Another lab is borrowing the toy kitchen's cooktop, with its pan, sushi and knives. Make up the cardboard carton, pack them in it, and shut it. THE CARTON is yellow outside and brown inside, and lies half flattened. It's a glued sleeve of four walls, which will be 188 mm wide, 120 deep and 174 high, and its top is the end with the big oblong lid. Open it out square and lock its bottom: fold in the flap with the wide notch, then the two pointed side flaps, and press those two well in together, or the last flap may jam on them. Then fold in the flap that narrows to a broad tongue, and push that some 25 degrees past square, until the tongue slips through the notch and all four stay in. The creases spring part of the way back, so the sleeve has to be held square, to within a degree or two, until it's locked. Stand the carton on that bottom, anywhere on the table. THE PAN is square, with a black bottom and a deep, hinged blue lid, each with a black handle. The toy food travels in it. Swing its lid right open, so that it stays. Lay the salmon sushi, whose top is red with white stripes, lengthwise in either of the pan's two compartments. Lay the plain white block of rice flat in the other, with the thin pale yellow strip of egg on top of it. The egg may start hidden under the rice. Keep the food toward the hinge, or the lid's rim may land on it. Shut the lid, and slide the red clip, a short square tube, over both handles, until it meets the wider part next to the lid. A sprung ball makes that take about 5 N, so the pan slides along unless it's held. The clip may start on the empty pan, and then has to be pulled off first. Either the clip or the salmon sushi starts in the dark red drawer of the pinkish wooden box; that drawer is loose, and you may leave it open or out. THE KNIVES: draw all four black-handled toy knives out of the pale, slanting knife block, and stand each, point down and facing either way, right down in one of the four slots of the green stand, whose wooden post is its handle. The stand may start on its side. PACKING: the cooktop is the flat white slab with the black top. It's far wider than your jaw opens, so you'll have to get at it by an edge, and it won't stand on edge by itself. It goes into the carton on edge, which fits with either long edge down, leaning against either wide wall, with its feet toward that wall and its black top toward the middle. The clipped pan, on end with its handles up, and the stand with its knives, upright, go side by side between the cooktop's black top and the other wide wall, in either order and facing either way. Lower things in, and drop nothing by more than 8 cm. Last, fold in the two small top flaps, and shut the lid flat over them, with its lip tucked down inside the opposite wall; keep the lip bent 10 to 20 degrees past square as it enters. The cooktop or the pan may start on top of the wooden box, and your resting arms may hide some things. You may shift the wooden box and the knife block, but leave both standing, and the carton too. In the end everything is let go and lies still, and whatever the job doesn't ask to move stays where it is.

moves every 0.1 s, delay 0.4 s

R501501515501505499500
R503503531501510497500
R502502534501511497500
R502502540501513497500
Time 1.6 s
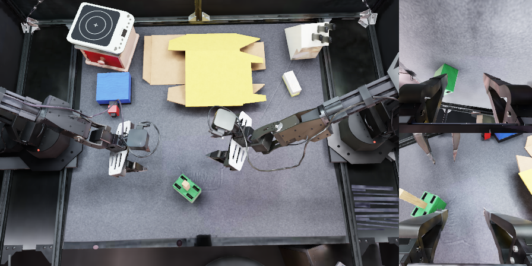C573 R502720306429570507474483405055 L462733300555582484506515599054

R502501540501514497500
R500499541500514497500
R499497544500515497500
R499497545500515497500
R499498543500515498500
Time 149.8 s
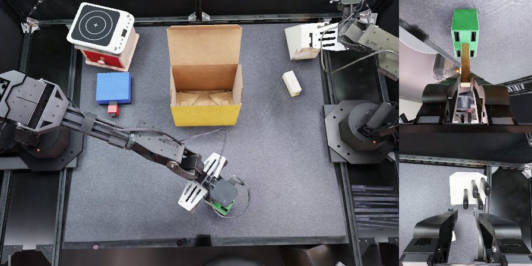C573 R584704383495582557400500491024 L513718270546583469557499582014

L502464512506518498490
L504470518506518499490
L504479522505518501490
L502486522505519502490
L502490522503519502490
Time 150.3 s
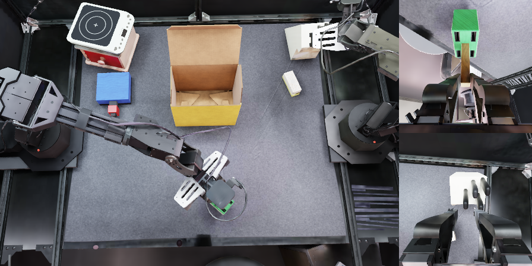C573 R584704383495582557400500491024 L511710270543584466568495573014

L501491521502520503490
L501492520501520503490
L501492519500520502490
L501493519499520501490
L501494518498521501490
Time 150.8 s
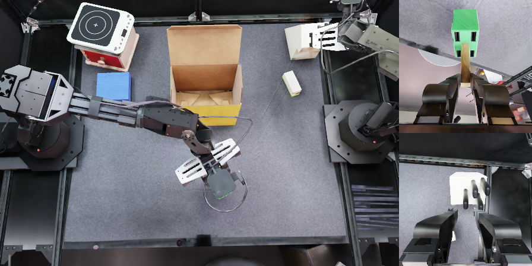C573 R584704383495582557400500491024 L510707278528588462587494548014

L501494518497520501490
L501494517496520500490
L500494516495520499490
L500495517495521499490
L500496515494521498490
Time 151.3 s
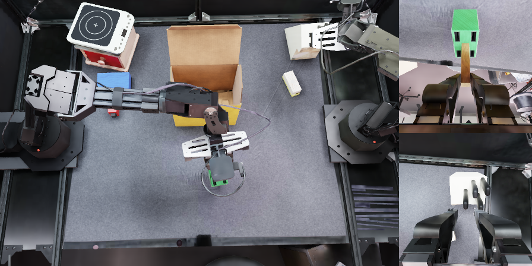C573 R584704383495582557400500491024 L509708286509590456598499517014

L499495513494520498490
L500494509495513498490
L500496506496508499490
L500496502497505499490
L500498501498505499490
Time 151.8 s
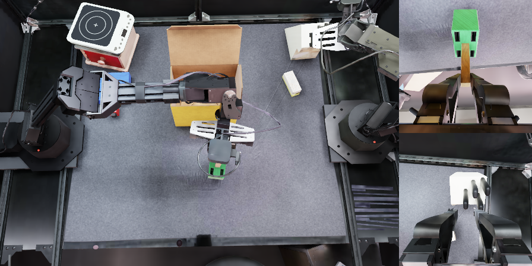C573 R584704383495582557400500491024 L508710293493587451599500485014

L501497502498505498490
L500498503498505499490
L501498503497504499490
L501496502498503498490
L501492502498502497490
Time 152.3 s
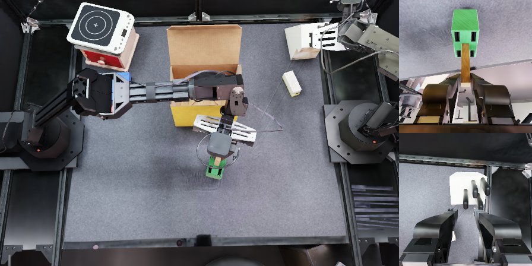C573 R584704383495582557400500491024 L507713295485584449596501473014

L501490501499501497490
L501490502
L501490502
L501490502
L501490501
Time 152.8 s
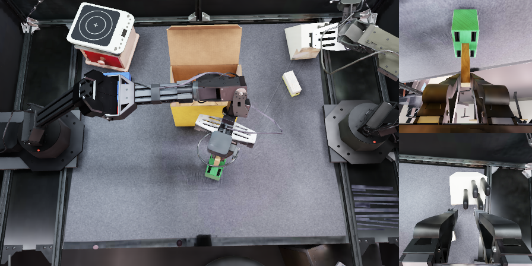C573 R584704383495582557400500491024 L507716295482583448595501469014

L501491500
L500492500
L500493500
L500493500
L500495500
L500496500
hold
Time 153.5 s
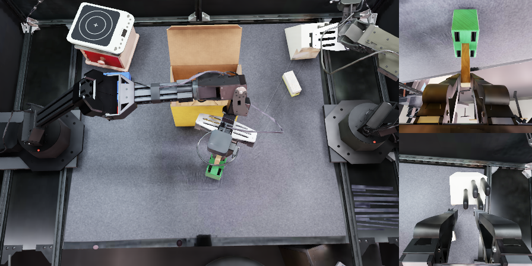C573 R584704383495582557400500491024 L507715296483583448595500469014

hold
hold
hold
hold
L500505501499500501490
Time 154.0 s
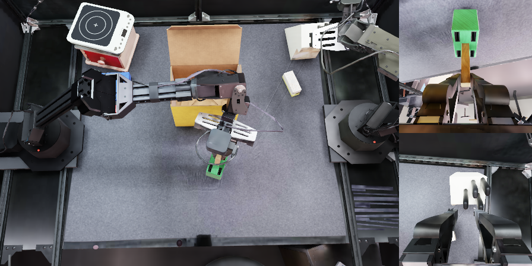C573 R584704383495582557400500491024 L507713296484584447595499468014

L500508502
L499512502498501501490
L498514501
L498513500
L498513500
L498511499
L498508499
L498506500
L498504500500500501523
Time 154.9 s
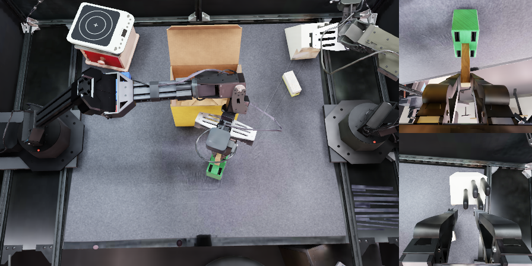C573 R584704383495582557400500491024 L507716297484583446595498468014

L498504500500500501523
L498503500500500501518
L499503500
L499502500
L500502500
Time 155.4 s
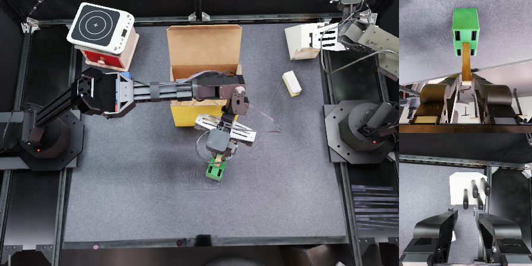C573 R584704383495582557400500491024 L507717296484582446595498468025

L499502500
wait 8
L503493506500499498500
L505484512501498495500
L507474517500497491500
L510466520499496488500
L510457519497495485500
L508451517496495483500
L489451516495494485505
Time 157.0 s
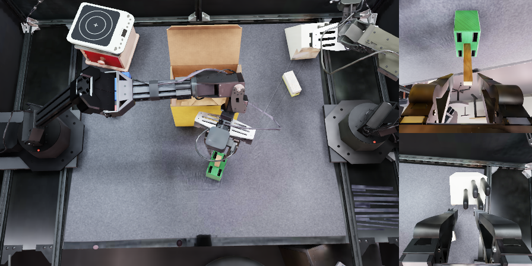C573 R584704383495582557400500491024 L507716298485583446595496469035

L470456515494493489505
L462472515494491493500
L460487515494491497500
L461497515495491499500
L474501509496494501500
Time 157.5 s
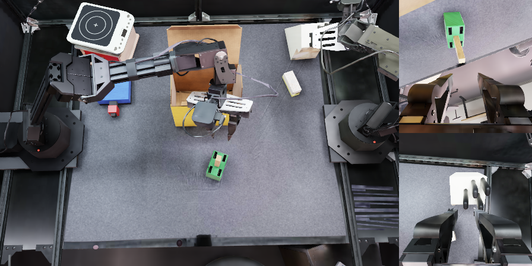C573 R584704383495582557400500491024 L507698306507581442594475476038

L475502509497493500500
L470504509496492499500
L464502512496490498500
L476503511497492499500
L477504510498491498500
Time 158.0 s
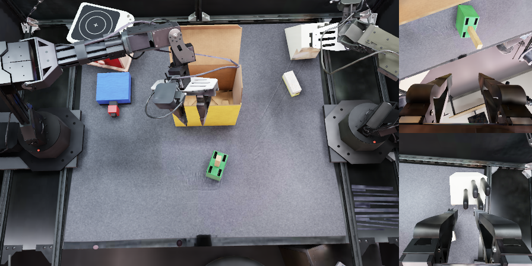C573 R584704383495582557400500491024 L491692312519577439594468489040

L471506510498490497500
L465505514498488496500
L465505518499486495506
L465507517499485494506
L473506514499487495500
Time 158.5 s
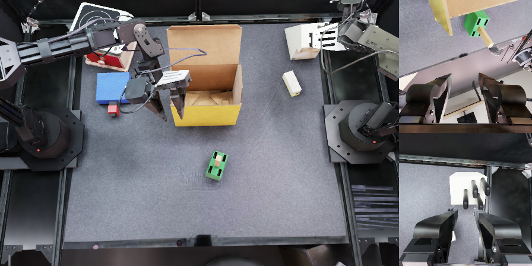C573 R584704383495582557400500491024 L478691315530574440593463501040

L474508516500486495500
L473507518501484493500
L473507522503481492500
L475507525503480492500
L478508524503481493500
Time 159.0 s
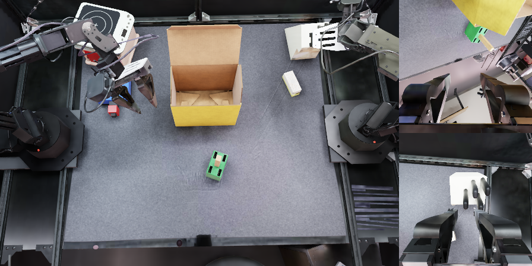C573 R584704383495582557400500491024 L463690321550570449586451517045

L480509525504481493500
L482507526504481493506
L483508527504481494506
L484508529504481495505
L484508529504481495500
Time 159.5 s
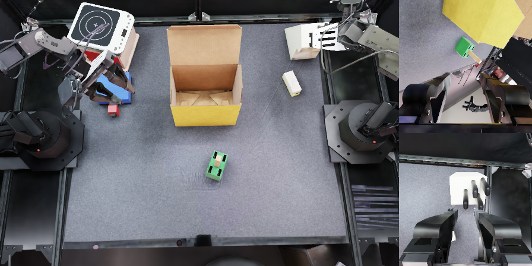C573 R584704383495582557400500491024 L451690330572564472570436533045

L484507531504480495500
L484507533505480495500
L483507535505480496500
L483507536504480496500
L481508538503479497500
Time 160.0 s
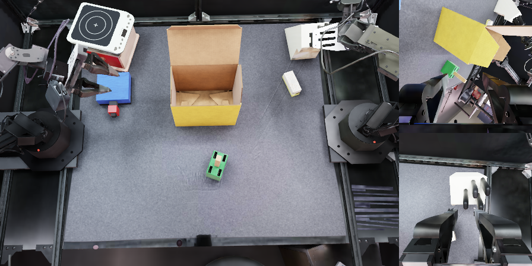C573 R584704383495582557400500491024 L443691340583556502550423539052

L480507539503479497500
L479508540502480498500
L478508541501480498500
L483508532498485499500
L483511532496486499500
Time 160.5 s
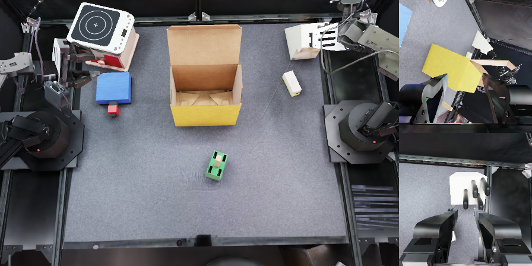C573 R584704383495582557400500491024 L434691354581546535532414539052

L481514535495486499500
L479516538495485500500
L482528533490487500500
L487537526488490501500
L489541521486492501500
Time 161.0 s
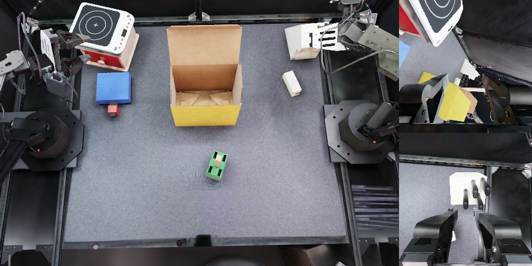C573 R584704383495582557400500491024 L426691368571541557521410538052

L493533515488495501500
L496530512488496500500
L499528511488498500500
L500527511488498500500
L500524510489499500500
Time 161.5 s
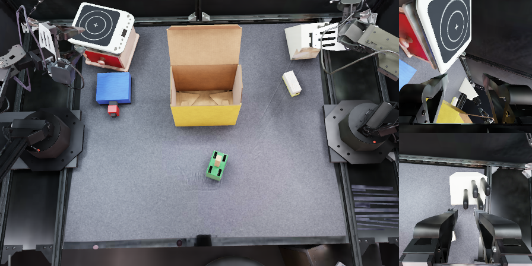C573 R584704383495582557400500491024 L419699378561546565516413546052

L501521508490499500500
L501518507491499500500
L502516507491500500500
L502516506491500500500
L502514507492500500500
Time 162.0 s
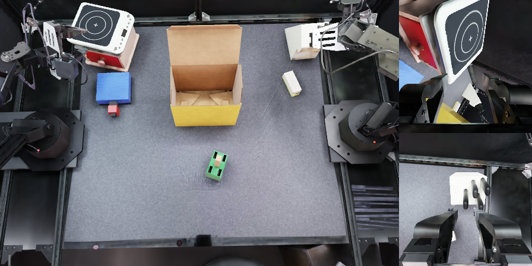C573 R584704383495582557400500491024 L418707382559552562515418554052

L502512506493500500500
L502510505495500500500
L502508503496500500500
L502507503496500499500
L503507502495500499500
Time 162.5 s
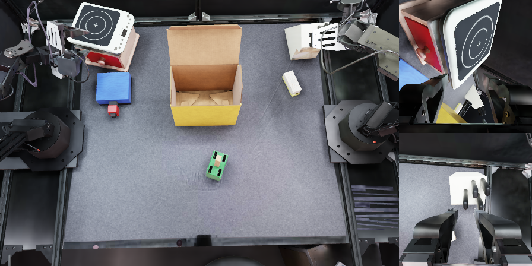C573 R584704383495582557400500491024 L418711383558556559516421560052

L502508502495500499500
L502505502497500500500
L501502502
hold
hold
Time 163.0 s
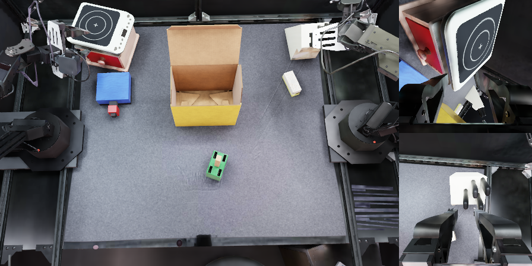C573 R584704383495582557400500491024 L418712384558557558515422561052

hold
hold
hold
R500505502
R501508505
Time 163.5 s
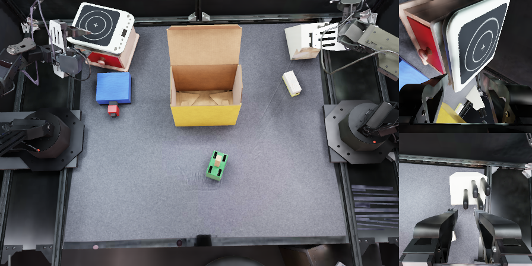C573 R584704383495582557400500491024 L418713384558558557515424563052

R501512507
R503514507
R502512504
R502510503
R501510503
R502510503
R502509503
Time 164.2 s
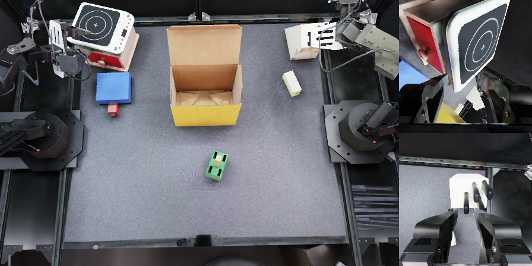C573 R583706385494582557400499491024 L418713384558558557516424563052

R503508503
R502507503
R502506501
R502504500
R503504499
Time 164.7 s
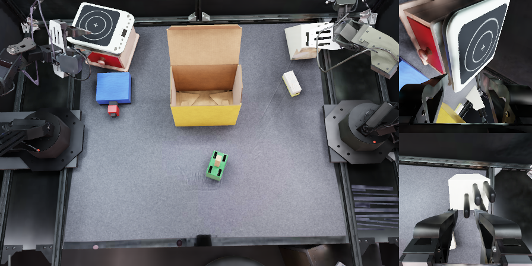C573 R583709387494582557400499490024 L418713384558558557516424563052

R502503499
R502503499499499499476
R502503499499499499476
R502502500499500499489
R502502500499500500492
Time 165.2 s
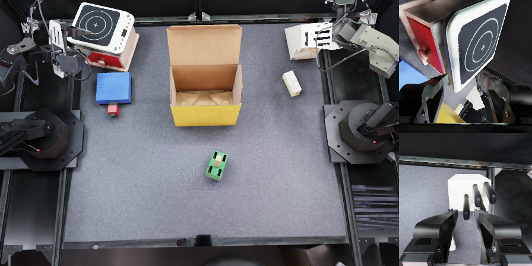C573 R583710387494582557400499490024 L418713385558558557515424563052

R501502500500500500492
R501502500500500500492
R501501500
hold
hold
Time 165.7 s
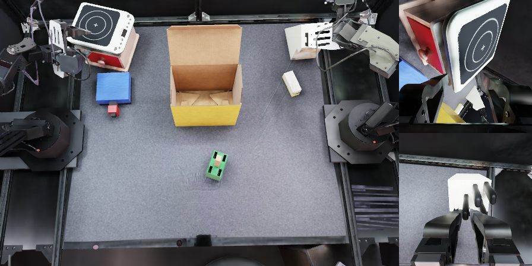C573 R583710387493582557401500489009 L418713385558558557515424563052

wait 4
R502492494
R502484489
R501476485
R499472485
R499470485
R499470485
R498469484
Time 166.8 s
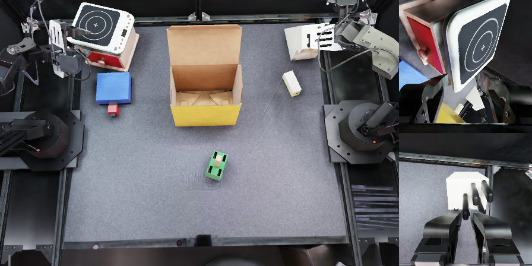C573 R584708385494583556401501489010 L418713385558558557515424563052

R497469484500501502491
R491472477498502504491
R485474472496503506491
R484479474496501506491
R480486473495501506491
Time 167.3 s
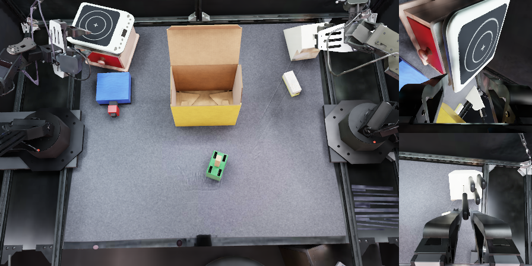C573 R585698378495583556401501490010 L418713385558558557515424563052

R476490470495503508491
R472494467494502508491
R470496467494501508491
R471497467494502507491
R470499468494502507491
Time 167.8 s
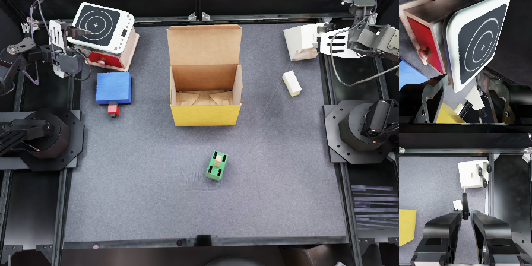C573 R580690366491586550400492495010 L418713385558558557515424563052

R470499467494502507491
R470500467494503508491
R469500467494502508491
R470500467494502508491
R469499466494502509491
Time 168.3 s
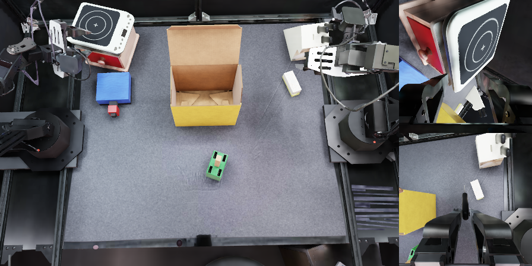C573 R568690352483589542402481501010 L418713385558558557515424563052

R469499466495502509491
R469500466495502509491
R470499467495502509491
R470499467494502509491
R469498467494502509491
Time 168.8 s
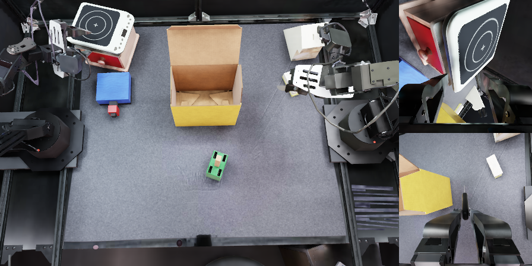C573 R556692337475591534405470510010 L418713385558558557515424563052

R469498466495502510491
R470498467495502510491
R470500466495501510491
R471501467495501510491
R473501470496501509491
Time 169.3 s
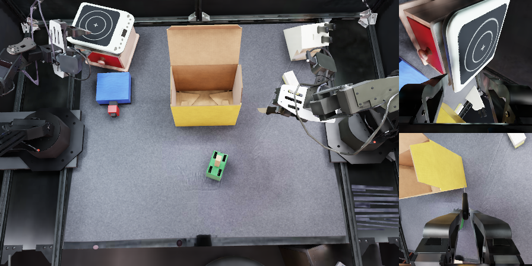C573 R544694323466590528410461518010 L418713385558558557515424563052

R480499477497501507491
R486503484498500505491
R491507488498500504491
R493508491498500504491
R496510493
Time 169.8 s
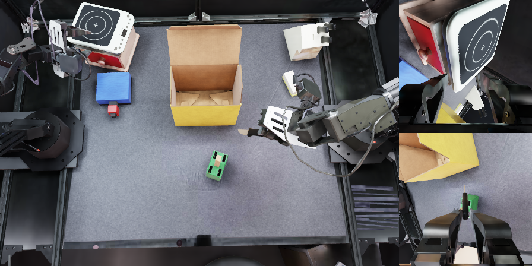C573 R533696310457587523416452525010 L418713385558558557515424563052

R498509494
R498507494500499502491
R499507495
R499506496
R499506495499499501491
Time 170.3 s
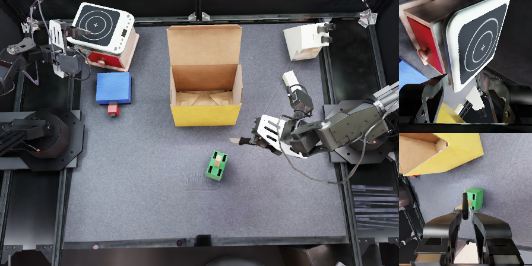C573 R529700305453586521419449528010 L418713385558558557515424563052

R500505496
R500502497
R501500498
R502499499
R501499499
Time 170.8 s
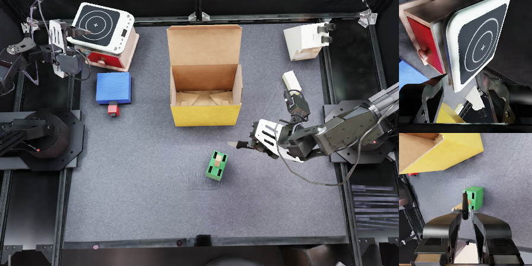C573 R528703304452585520420448528010 L418713385558558557515424563052

hold
R501499499
R501498499
R501498499
hold
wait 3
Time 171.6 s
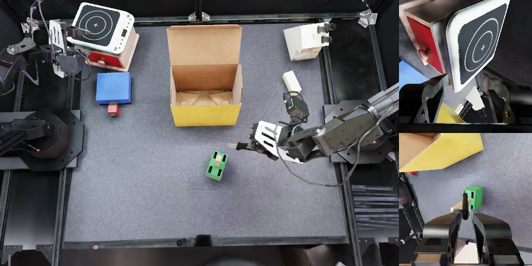C573 R528704303451585520419447528009 L418713385558558557515424563052

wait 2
R490500502497500493492
R481501505494499486492
R473500510491500482491
R470499510490501481492
R470498508489500481492
R470497507489500481492
R470497507489500481492
R472497507490500482492
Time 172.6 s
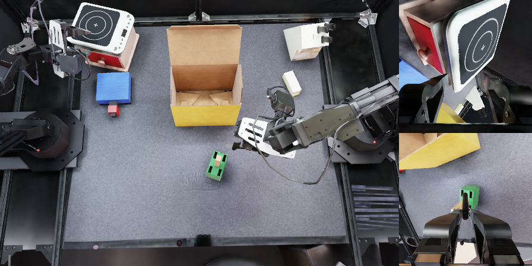C573 R522705305466593514411463528009 L418713385558558557515424563052

R480497504493500488492
R485495496495500494492
R489493489497500498492
R490493487
R492494487498500500492
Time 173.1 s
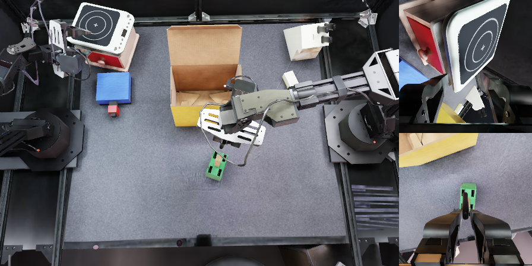C573 R511706307496600502404495529009 L418713385558558557515424563052

R493494489
R495496494
R496498496
R497500497
R497501498
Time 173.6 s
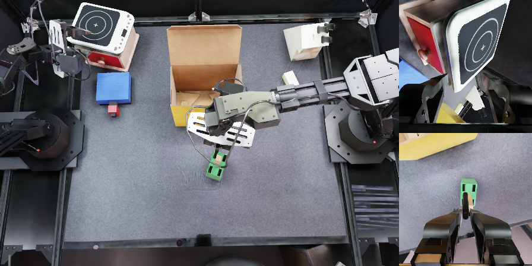C573 R508705304501600500404501529009 L418713385558558557515424563052

R498503499
R500505498
R500502499
hold
hold
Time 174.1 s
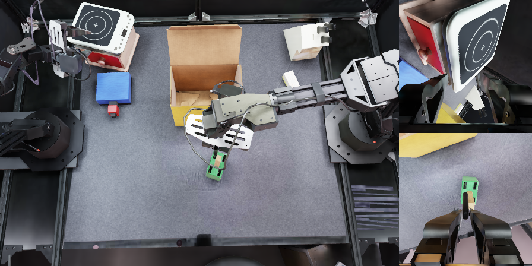C573 R507706303501600499404501529009 L418713385558558557515424563052

hold
hold
hold
hold
hold
hold
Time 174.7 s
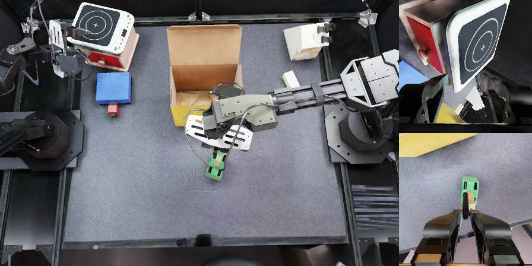C573 R507707303501600499404501529009 L418713385558558557515424563052

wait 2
R500498501
R500496502
R500498501
R499501501
R499502501
R500504500
R500504501
R500505501
R500506500
R499507501
R499507501
